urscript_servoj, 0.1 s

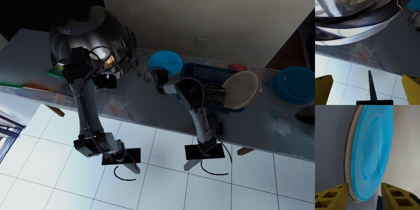R joints 30 127 74 15 36 -65, 515 -41 51, 85 -18 -49, 48 -11 87, 40. L joints 12 78 98 -84 7 11, 277 270 310, 45 -3 -89, -1 -100 2, 93. Camera -186 26 934, 47 -1 -88, -5 -100 -2
servoj([0.5313, 2.2241, 1.2994, 0.2639, 0.6277, -1.1343]) # right
rq_move(146) # right
servoj([0.2142, 1.3635, 1.7098, -1.4678, 0.1201, 0.1968]) # left
rq_move(0) # left

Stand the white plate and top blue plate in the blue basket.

servoj([0.5445, 2.1858, 1.2438, 0.2333, 0.6138, -1.1256]) # right
rq_move(144) # right
